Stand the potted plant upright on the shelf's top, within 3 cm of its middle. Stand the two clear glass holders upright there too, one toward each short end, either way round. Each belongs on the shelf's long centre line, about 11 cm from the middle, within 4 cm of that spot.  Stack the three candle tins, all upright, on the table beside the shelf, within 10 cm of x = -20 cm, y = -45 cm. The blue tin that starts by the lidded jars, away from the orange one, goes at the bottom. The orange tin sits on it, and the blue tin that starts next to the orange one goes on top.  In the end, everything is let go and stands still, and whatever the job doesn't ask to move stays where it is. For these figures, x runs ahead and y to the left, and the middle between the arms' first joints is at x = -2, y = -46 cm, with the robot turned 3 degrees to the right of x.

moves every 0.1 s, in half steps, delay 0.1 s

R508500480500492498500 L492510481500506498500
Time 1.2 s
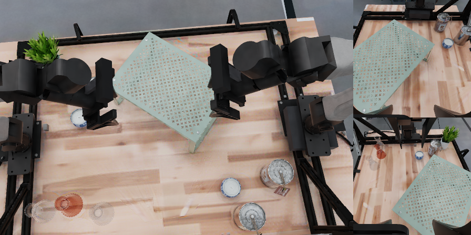C571 R522673323426567499498499600074 L463685321571570507510500400074

R516502460500482498500 L486520464500512498500
R529518430501460496500 L468540429501524496500
R543536406502440491500 L453570398500536498500
R551570398505420487500 L439596374500546498500
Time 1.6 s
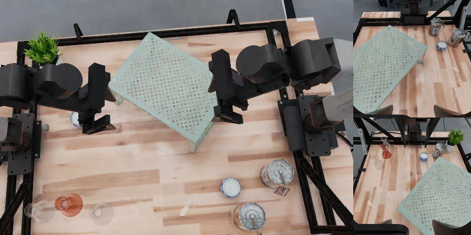C571 R524671315425565490485498599074 L460685313576565499500500400074

R554604402510406481500 L439600366498552492500
R550622413512398481500 L440596360497556486500
R547620418513394483500 L443590357494560483500
R540622423515390486500 L448586360492560483494
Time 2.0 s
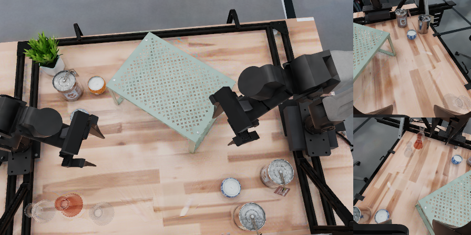C571 R531683303440571463444496583074 L449699290575561476469500405074

R539628426515388486500 L449586362492558483494
R542638431518388488500 L457576382493550487494
R547644436518388490500 L464566402493542489500
R554656439519392492500 L479552433494528491500
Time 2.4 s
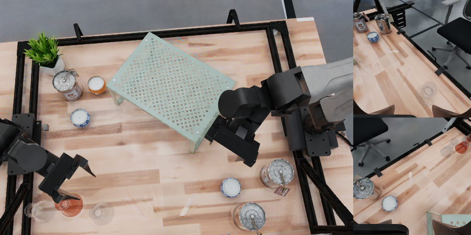C571 R533698293467577445410492543074 L441710271569554453444500417063

R557666442517396492500 L483552451497520497500
R556654459516424490500 L484548473500512502500
R548636475514452489500 L485542489503508503500
R538602487510474492500 L487540497503506505500
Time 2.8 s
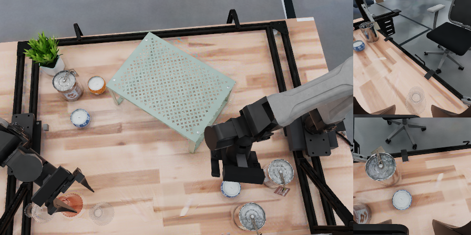C571 R540719286495583444400496503074 L441711264569549446438500422065

R528582496508488492500 L484544502506504509500
R523560501508494492500 L480548504507504511500
R522546505508496492500 L480550504509504512500
R522540507508496492500 L480546504508504510500
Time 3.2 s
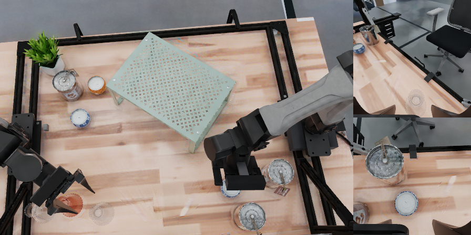C571 R540725284497583444400495498074 L440713264568549446438500422065

R525538511508498490500 L486528501506504507500
R527538510508498490500 L492512500
R529540512508498488500
R529534510508498488500
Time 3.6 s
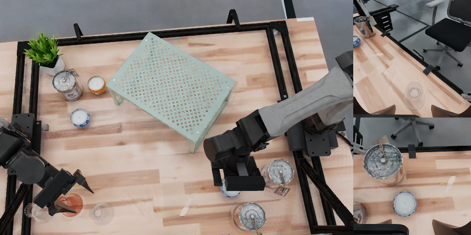C571 R541727285498584445400496498074 L439716265566552446437500423065

R520522508505498493500
R509508504
hold
hold
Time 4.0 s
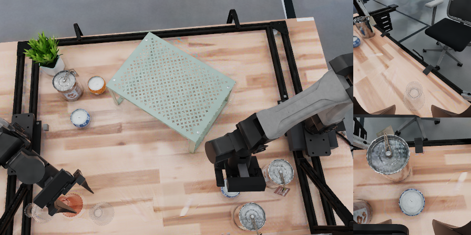C571 R543730286501585447400499497074 L439716265566552446436500423065

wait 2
R494510491 L514502489498500498500
R489520480499502504500 L528504477495500495500
R491538469 L540512467495500495500
R494550462 L546508459494500493500
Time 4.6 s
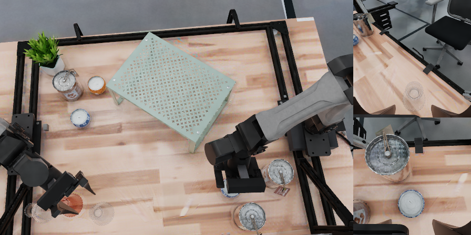C571 R543732284501585447400498496074 L441720263565555447436500423065

R494548464 L547504461494500491500
R489540470498506500500 L547494461492500490500
R486528474498506500500 L547480465489498488500
R487524478 L546474465489498488500
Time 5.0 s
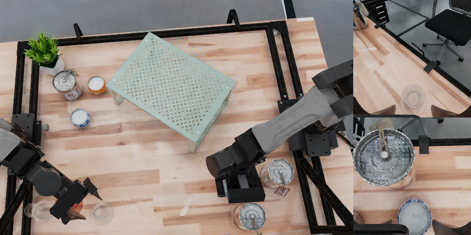C571 R544740279502585448400499495074 L443728260562558447436500423065

R492518483 L542468468489498488500
R495514485 L541466470491498488500
R496510491 L535464474492498490500
R497508495 L530462477492498490500
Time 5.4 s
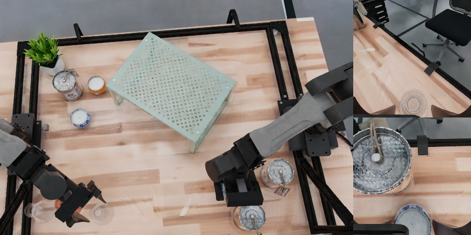C571 R544742278501585447400498495074 L445729259563557447436500423065

R497504497 L529462481492498490500
R499504496 L527464482492498490500
R500504498500502498495 L525464482492498492495
R500504498500502498495 L525466484492498492495
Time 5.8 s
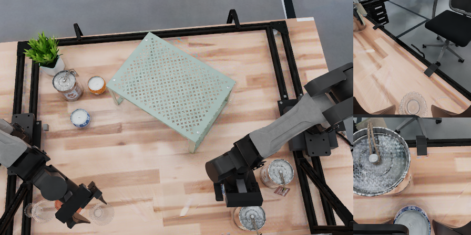C571 R543742277500585447400498496070 L446728258563556447436500424063

R502502498500502498492 L522470487494498493492
R500500498500500498492 L515482493497498495492
R500498498500500500492 L506494499498498498492
R500498498500500500492 L500502502500498500492
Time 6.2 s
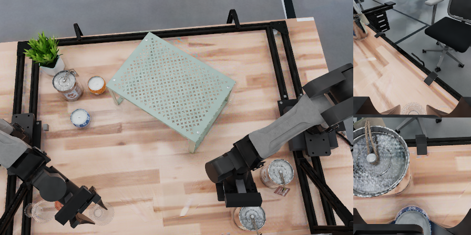C571 R544743277501585447400499497060 L449724256565552445436500424049

R498498498500500500495 L499504504500498502492
R498498498500500500495 L499504504500498502492
R498498498500498500506 L498504502500498502492
L498504502500500502495
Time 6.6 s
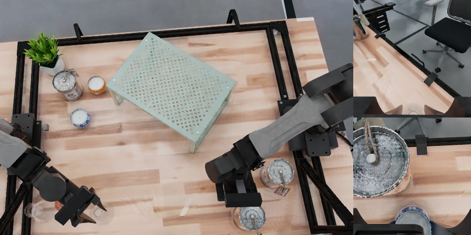C571 R544743277501585447400499497060 L449724256565552445436500424038

L498504502500500502492
L498504502500500502495
L498504502500498502495
L498504502500498502506
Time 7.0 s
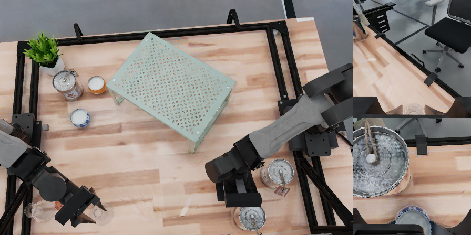C571 R544743277501585447400499497060 L449724256565552445436500424038

L498504502
hold
L498504502
hold
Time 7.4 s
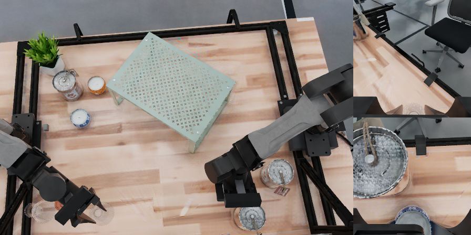C571 R543743277501585447400499497060 L449724256565552445436500423038

hold
L498504502
L498504502
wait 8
R500498500500500500504 L498488500502500500504
L498472500
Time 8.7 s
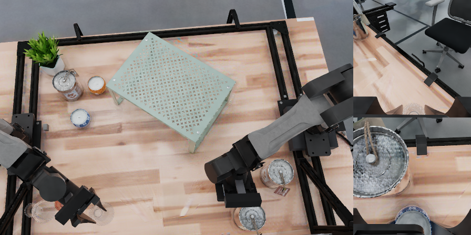C571 R543743277501585447400499497060 L449724256565552445436500423038

L507442511502496500500
L515414519500490500500
L545384545497476495500
L575364569496464491500
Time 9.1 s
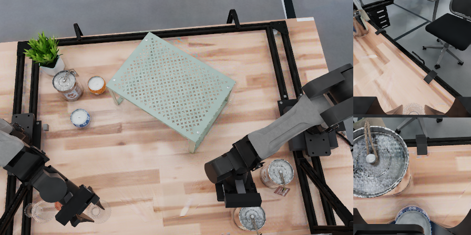C571 R543743277502585447400500497060 L449719257564556448439498421038

L595368594498450490500
L595382606500444492500
L590396611501440494500
L591408615501436496500
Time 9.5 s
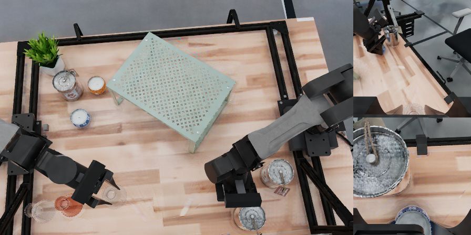C571 R543743277502585447400500497060 L466700272578553467463498407038

L596418616502436498500
L598424617502436498500
L598424619502442498500
L599422621503446495500
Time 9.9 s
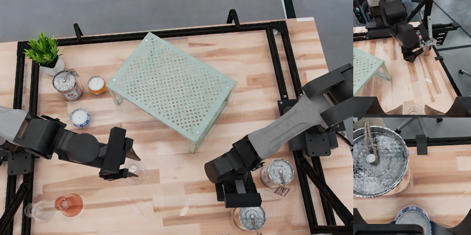C571 R543743277502585447400500497060 L482691289584555494495498400038

R500486508 L599422621503460493500
R500472516 L596424620505472493500
R496454528 L596432618505486495500
R489436535 L599436611505498495500
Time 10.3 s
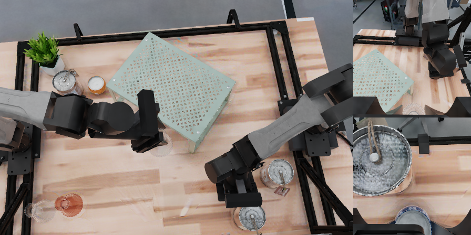C571 R545741279504586449400502495060 L499682310583554513517498402038

R448436524497506505500 L599444605505506495500
R416448509495508505500 L600452599505512497500
R381470490495512503500 L589470585505514497500
R365496483498514498500 L580484574505516497500
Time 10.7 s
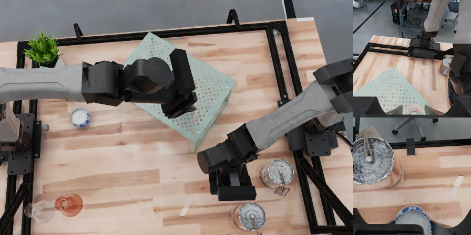C571 R532731280497585447400496500060 L517677329583553516521497402038

R363520481500518492500 L554506549506516499500
R365526483500522490500 L540516530505514497500
R376526485500524492500 L521518512505514497500
R387526488500524492500 L517510502506512492500
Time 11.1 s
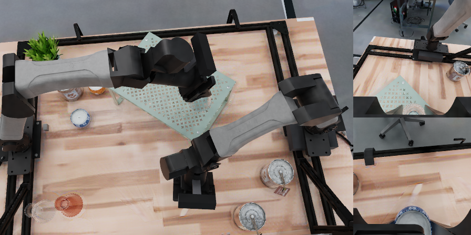C571 R506732274492584446400495506060 L523684336581556514519497402038

R415530496502520489500 L515504501506510490500
R435534502504518489500 L513506503506508488500
R466542512505514487500 L513492503508508488500
R481550517506512488500 L507492503506506490500
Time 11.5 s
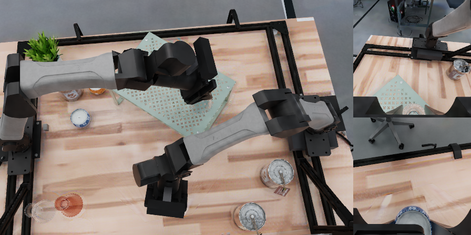C571 R492734270489583445401495512060 L525686336583554513517497402038

R496552519506510488500 L501492504507506494500
R499550521506510490500 L498492502505506497500
R497538521505508493500 L497492503505506497500
R494528520503508495500 L497492503505506497500
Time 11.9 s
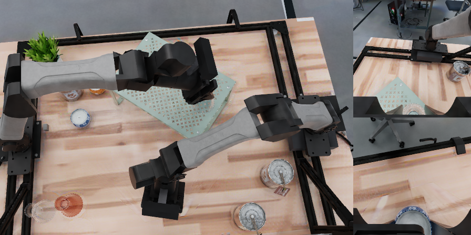C571 R493738270492584447401498513060 L526686336583554513517498401038

R492522518503508497500 L497492503505506497500
R492520518503508497500 L494492501
R492520518502508498500 L494492501
R491520516502508498500 L495492503
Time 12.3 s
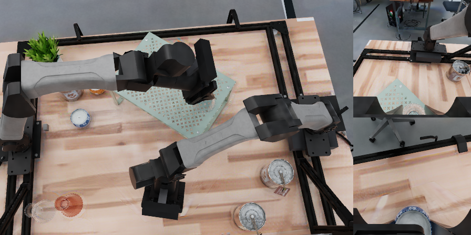C571 R493739271492584447401499514060 L526686336585552511514499401038

R493518516502506500500 L495492503
R494514510 L494492501
R494506501 L494492501
R495502497 L494492501
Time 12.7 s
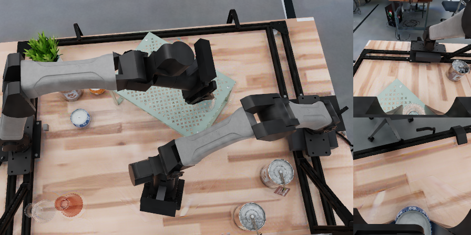C571 R492741273491585448401500517060 L526686336585552511513499401038

R497502497 L496492501
R499502496 L496494501
R502502498 L498494500
R506504499 L498494500
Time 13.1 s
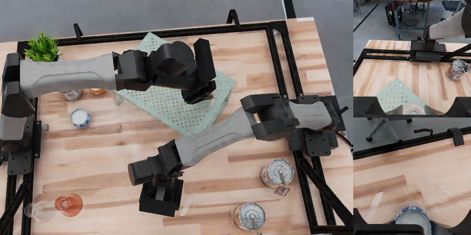C571 R491740273490585448401498517060 L525686336584553511513499401038

R506504501 L500494500
R506504501 L502494500
R506504501 L502494500
R506504501 L502494500
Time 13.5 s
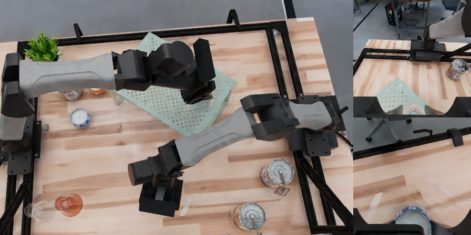C571 R491741273490585448401498517060 L525686336584553511513499401038

R506502501 L502494500
R504502501 L502494500
L502494500
L502494500
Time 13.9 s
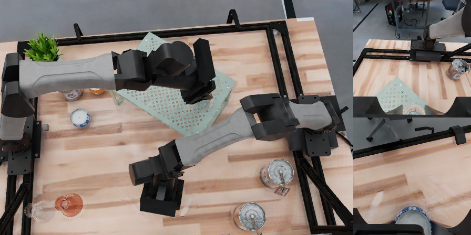C571 R492741273490585448401499517059 L525686336584553511513499401038

L502494500
L502494500
L502494500
L502494502
L502494500
L502494500
L502494500
R498502500 L502500502
R500508500 L502506500
R500508498500500500515 L502508500500500498537
R500508498500500500515 L502506502500500498537
R500508500500500500512 L506506501500500498526
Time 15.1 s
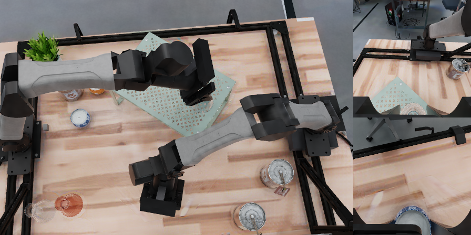C571 R492741273490585448401499517076 L524685336584553511513499401069

R500508500 L506510501
R500508500 L508514500
R500508500 L508514500
R502508502 L506514501
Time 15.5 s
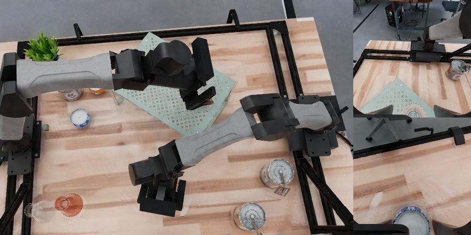C571 R491741273490585448401498517074 L525685336585552511513499401074

R502508502 L487504499
R502508502 L468496495
R504508501 L430474491
R504506501 L404440491500498500500
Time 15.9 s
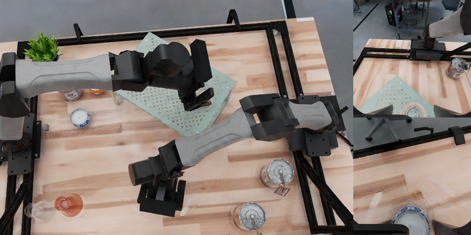C571 R491742273490585448401499517074 L521687335584554511513499401074

L372426506492492502500
L351434523484484510500
L335472539470474521500
L325512543458470534500
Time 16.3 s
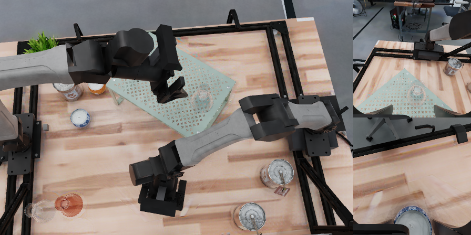C571 R492743273490585448401499517074 L501669339585549517521496402074

R500484508 L321548534446466543500
R502472516 L319564526438462545500
R508450527500502500500 L316568519430454544500
R513430538500504500500 L315564515425448541500
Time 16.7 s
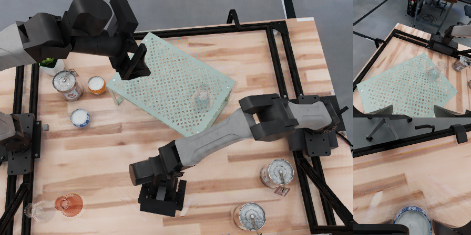C571 R492743274490585448401499517074 L475671351574564522545479413074

R525402548498512500500 L320560511422440534500
R530372551497518503500 L328558508421434530500
R545350545495530505500 L338558499420430526500
R555342537494540508500 L352552496420428520500
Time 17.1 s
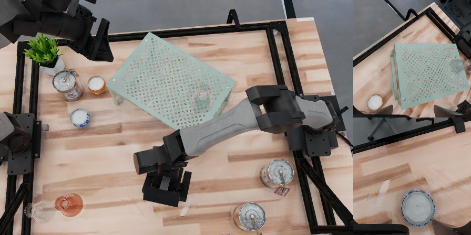C571 R497735281489585449403502524074 L448677360557579525575463445074

R572352529492554508500 L363548494423426513500
R573362525492566510500 L371542492426424508500
R570372521490574512500 L379538492429422504500
R567376518491580514500 L386534495432422499500
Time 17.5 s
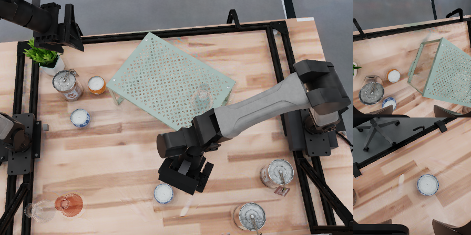C571 R513718287476585453413503550074 L425684366543588521590457495074

R570380511489582517500 L392534495435420494500
R576384508489584517500 L397532498437418492500
R580390511489586515500 L400534502438418487500
R585396516491588514500 L404536509439418483500
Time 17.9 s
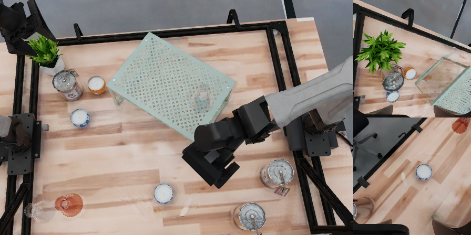C571 R526703288455582464437500578074 L405687370537591519579459546074

R595408520492584510500 L402546518438418479500
R607420527493582506500 L399550523437418475500
R608440533496574499500 L394554532440420470500
R605452538497566497500 L390554541444422468500
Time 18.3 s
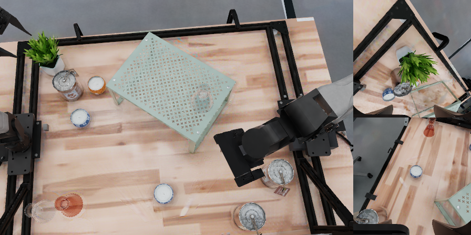C571 R539689287439576478467501594074 L384695376537592513544470584074

R595466540501556496500 L413554550452438470500
R585470540501548496500 L433548560463454473500
R572470537502540500500 L490550556473480479500
R561468534500532502500 L535558546475498481500
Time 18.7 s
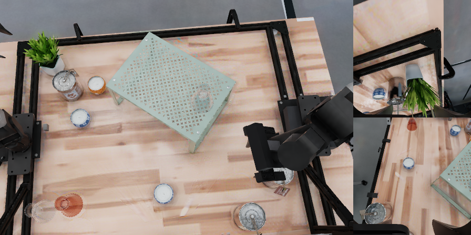C571 R551687289438578492487500599074 L370705383544590506516486598074

R547472528499526504500 L562566529478508482500
R536476525497520505500 L574572520480512484500
R525478521495516505500 L562568513485508487500
R520482518497510505500 L550564503485506489500
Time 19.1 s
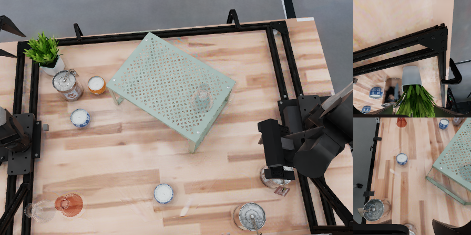C571 R556686290437577498496499600074 L379714385548588495522494597074

R516484517497508505500 L531544503488502490500
R516484517 L522530505492500494500
R516486517 L515518505492498494500
R516486517 L516516500492498494500
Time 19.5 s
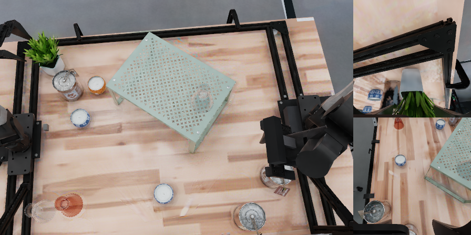C571 R556686290436577499499500600074 L381718386548587493523495597074

R518488515 L516514500492500492500
R515490513 L516514498492500492500
R510496510 L514512499492500494500
R505500505 L510508498495500495500
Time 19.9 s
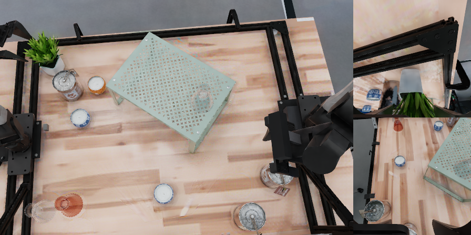C571 R558684292435576499499501600074 L383720386550586491522497597074

L506502499
hold
hold
hold
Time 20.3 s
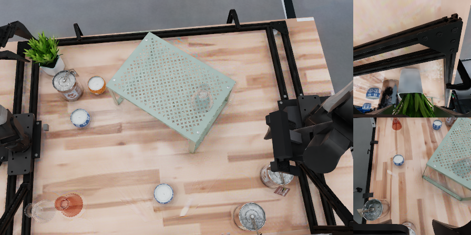C571 R558684292435576500500500600074 L383720386551585491522497597074

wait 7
L506516499
L512532499502498502500
L522550499
L530558504
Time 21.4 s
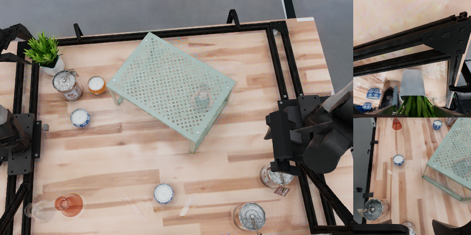C571 R558684292435576500500500600074 L385724383552585488522500598074

L527552510507500503500
L524546515509498502500
L516534517509498502500
L512528516508498500500
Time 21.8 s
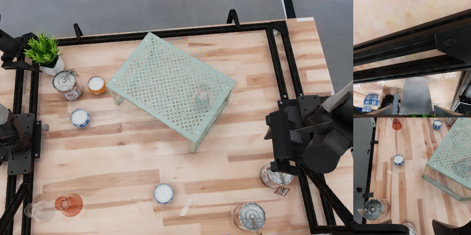C571 R558684292435576500500500600074 L390731381551585487523501597074

L509520514508498500500
L509516512506498501500
L505510511506498501500
L501504514506500501500
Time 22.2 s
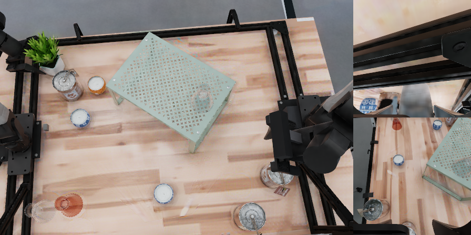C571 R558684292435576500500500600074 L392734381552585487523501597074

L499502513506500501500
L498502511
L499500513506500501500
L498500511
